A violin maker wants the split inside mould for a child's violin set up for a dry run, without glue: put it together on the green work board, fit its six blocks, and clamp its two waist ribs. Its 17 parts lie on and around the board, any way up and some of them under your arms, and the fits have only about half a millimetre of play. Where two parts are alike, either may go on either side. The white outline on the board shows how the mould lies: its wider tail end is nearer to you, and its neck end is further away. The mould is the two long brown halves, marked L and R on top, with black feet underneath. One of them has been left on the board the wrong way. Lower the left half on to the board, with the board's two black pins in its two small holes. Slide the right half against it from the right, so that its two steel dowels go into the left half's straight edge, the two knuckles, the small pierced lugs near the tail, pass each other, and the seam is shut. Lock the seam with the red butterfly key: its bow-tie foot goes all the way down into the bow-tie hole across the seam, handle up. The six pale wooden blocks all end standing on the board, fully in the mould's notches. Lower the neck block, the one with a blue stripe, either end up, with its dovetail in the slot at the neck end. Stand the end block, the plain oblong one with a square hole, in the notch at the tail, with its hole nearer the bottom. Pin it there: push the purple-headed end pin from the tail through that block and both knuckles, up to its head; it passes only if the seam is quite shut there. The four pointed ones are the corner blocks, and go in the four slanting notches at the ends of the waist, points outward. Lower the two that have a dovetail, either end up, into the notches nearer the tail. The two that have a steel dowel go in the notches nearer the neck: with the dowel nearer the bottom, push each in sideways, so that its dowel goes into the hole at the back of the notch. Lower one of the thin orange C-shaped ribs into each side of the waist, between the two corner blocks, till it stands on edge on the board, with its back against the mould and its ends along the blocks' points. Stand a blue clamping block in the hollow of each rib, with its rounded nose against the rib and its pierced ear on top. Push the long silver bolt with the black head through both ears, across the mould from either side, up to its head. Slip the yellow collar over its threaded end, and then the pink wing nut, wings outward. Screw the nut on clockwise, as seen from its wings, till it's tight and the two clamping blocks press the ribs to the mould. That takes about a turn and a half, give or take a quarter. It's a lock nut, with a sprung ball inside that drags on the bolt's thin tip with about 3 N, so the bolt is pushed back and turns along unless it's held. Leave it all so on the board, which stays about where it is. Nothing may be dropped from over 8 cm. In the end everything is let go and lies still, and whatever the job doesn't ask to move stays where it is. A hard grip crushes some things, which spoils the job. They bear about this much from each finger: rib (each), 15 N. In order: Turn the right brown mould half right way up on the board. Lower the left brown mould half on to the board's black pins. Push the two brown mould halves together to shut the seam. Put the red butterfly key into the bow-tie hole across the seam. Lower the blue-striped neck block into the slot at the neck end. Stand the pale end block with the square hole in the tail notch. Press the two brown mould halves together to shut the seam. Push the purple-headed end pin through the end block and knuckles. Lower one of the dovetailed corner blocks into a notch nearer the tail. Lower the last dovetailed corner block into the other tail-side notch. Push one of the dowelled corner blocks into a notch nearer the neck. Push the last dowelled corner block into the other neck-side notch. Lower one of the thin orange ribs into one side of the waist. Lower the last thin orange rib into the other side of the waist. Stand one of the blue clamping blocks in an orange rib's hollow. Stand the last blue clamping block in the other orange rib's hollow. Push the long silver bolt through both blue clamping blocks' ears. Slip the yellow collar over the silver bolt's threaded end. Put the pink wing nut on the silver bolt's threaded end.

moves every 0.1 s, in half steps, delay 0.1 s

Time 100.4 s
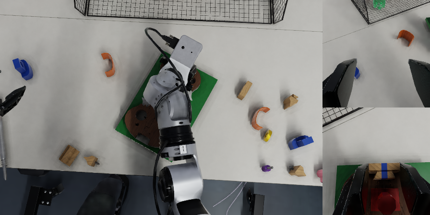C577 R513694324536570562585502448033e507657254 L423665305546550574585501447059e400641227

R500500500500500500490
hold
hold
hold
R500500500500500500514
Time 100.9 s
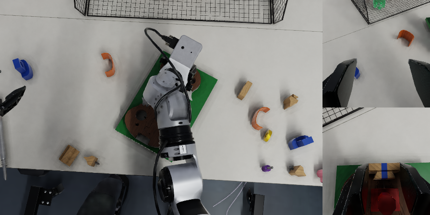C577 R513694324536570562586502448033e507657254 L423665305546550574585501447059e400641227

R500500500500500500512
R500500500500500500508
hold
hold
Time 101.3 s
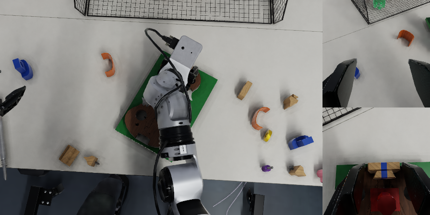C577 R513694324535570561586502448044e506658254 L423665305546550574585501447059e400641227

hold
R496484493
R492468483
R493450479499496496500
R491444479497490495500
R498452482492478485488
